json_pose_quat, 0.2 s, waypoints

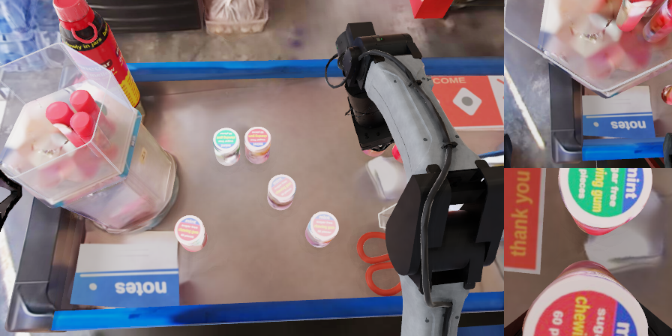R 471 -272 79, 5 -39 -92, -99 -11 0, 51. L 272 291 316, 47 0 -88, -1 -100 -1, 98. Camera 118 -27 711, 41 -1 -91, -1 -100 0
{"right": {"position": [0.471, -0.272, 0.079], "rotation": [0.131, 0.731, -0.654, 0.149], "gripper": 0.051}, "left": {"position": [0.272, 0.291, 0.316], "rotation": [0.005, -0.970, 0.009, -0.244], "gripper": 0.098}}

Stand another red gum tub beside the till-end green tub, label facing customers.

{"right": {"position": [0.470, -0.279, 0.072], "rotation": [0.146, 0.721, -0.660, 0.150], "gripper": 0.045}}
